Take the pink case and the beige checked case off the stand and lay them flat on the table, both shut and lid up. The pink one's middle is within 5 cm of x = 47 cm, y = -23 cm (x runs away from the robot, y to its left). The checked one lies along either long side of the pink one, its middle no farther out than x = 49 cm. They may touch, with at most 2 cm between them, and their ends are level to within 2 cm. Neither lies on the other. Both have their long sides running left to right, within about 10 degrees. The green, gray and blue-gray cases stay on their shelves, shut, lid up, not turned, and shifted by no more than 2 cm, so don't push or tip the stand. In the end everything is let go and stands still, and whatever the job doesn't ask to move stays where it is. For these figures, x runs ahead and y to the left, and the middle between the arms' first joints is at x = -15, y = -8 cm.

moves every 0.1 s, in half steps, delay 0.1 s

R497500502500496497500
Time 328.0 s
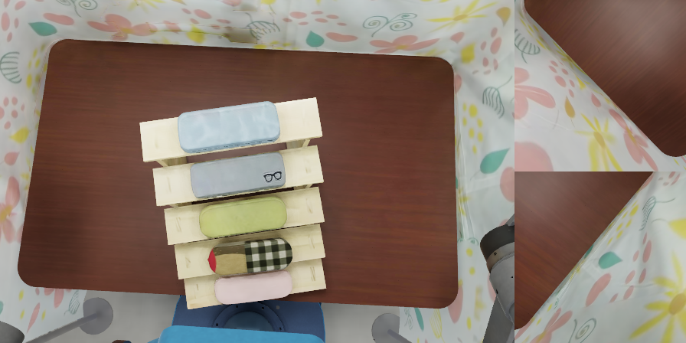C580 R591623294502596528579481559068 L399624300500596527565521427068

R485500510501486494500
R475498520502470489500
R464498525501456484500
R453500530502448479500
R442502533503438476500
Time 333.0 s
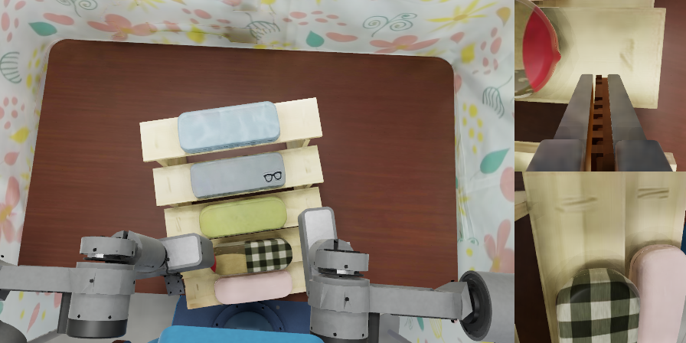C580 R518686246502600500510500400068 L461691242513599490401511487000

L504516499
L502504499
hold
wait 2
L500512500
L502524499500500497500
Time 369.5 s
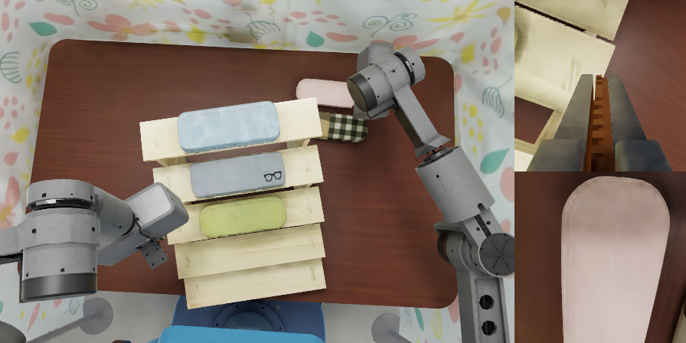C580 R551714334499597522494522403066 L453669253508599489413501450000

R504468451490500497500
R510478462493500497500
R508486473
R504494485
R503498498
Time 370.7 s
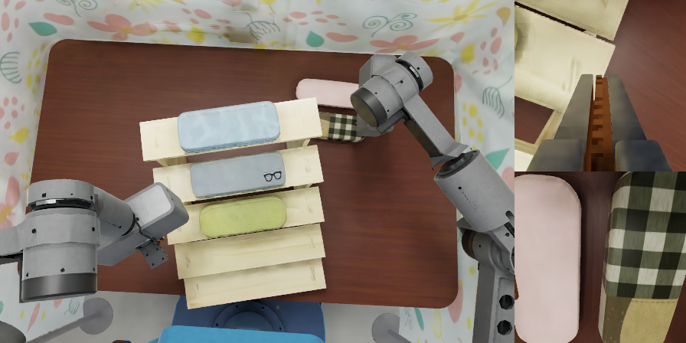C580 R549709322500599515493515401056 L453669253508599489413501450000

R485502481493500505490
R482502478495500503490
R482504478495502503490
R491502487497500502490
R491504487495500503490
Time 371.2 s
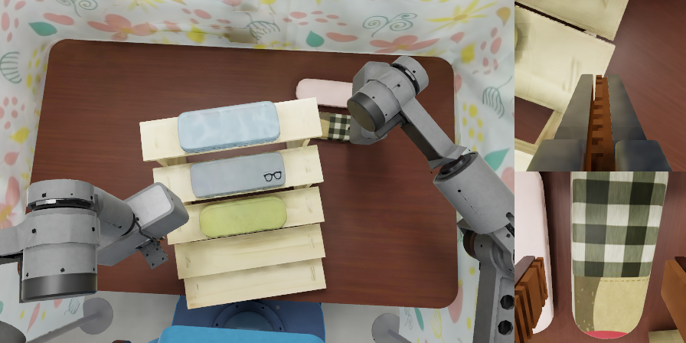C580 R545710317497599511492510401038 L453669253508599489413501450000

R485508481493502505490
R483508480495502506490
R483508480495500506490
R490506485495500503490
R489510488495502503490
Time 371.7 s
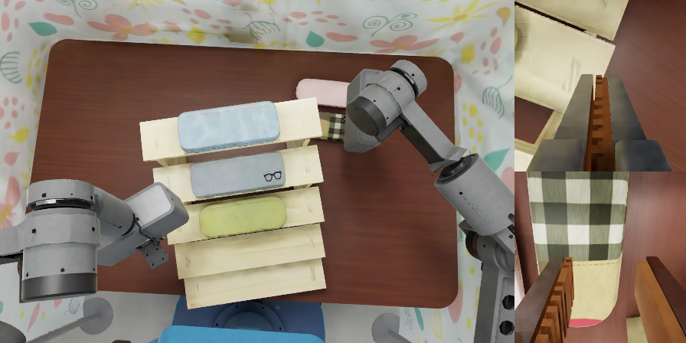C580 R541711312492600506491505401018 L453669253508599489413501450000

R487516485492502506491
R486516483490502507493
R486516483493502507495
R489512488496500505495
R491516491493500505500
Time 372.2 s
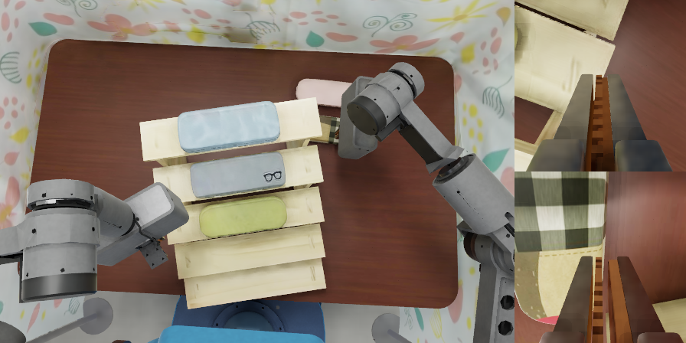C580 R538715308487599499489498401000 L453669253508599489413501450000

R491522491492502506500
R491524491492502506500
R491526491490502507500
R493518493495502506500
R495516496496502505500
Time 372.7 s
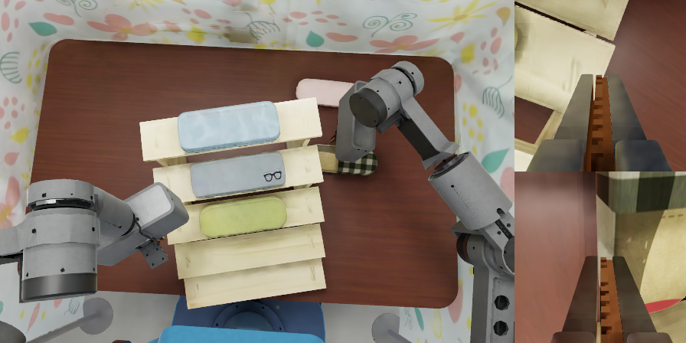C580 R536721306481598493488490401000 L453669253508599489413501450000

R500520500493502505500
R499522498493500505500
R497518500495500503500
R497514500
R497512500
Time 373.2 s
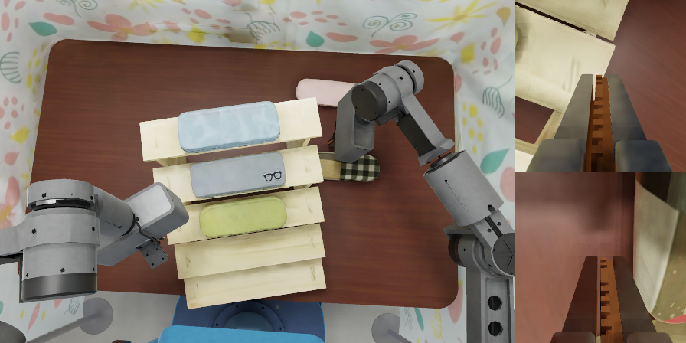C580 R536726306478597488487485402000 L453669253508599489413501450000

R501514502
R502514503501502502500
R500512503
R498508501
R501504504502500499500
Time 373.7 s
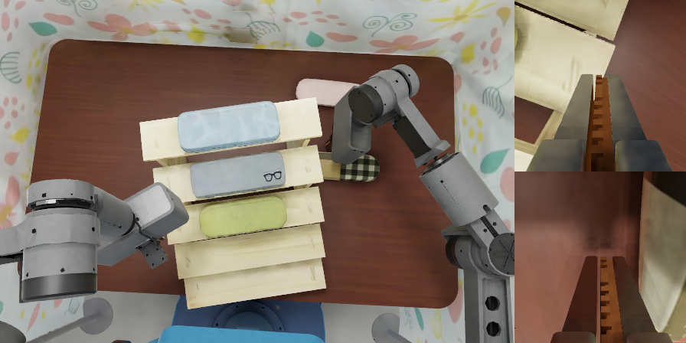C580 R536729307477597489487485402000 L453669253508599489413501450000

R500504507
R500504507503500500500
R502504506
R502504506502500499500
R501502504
